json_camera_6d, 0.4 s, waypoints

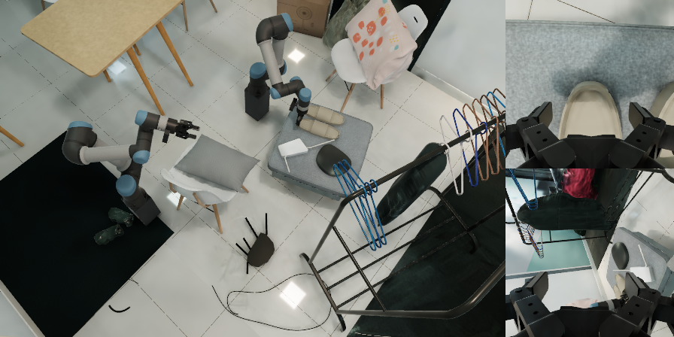R -285 -180 1865, 94 25 25, -33 38 86, 85. L 326 -334 2511, 0 44 90, 38 -83 41, 85. Camera 2529, 0 -45 -90
{"right": {"position": [-0.285, -0.180, 1.865], "rotation": [-0.118, 0.891, -0.439, -0.329, 0.382, 0.864], "gripper": 0.085}, "left": {"position": [0.326, -0.334, 2.511], "rotation": [-0.926, -0.337, 0.169, 0.377, -0.832, 0.406], "gripper": 0.085}}

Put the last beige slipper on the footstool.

{"right": {"position": [-0.285, -0.180, 1.865], "rotation": [-0.118, 0.891, -0.439, -0.329, 0.382, 0.864], "gripper": 0.085}, "left": {"position": [0.335, -0.369, 2.401], "rotation": [-0.926, -0.335, 0.174, 0.378, -0.831, 0.409], "gripper": 0.085}}
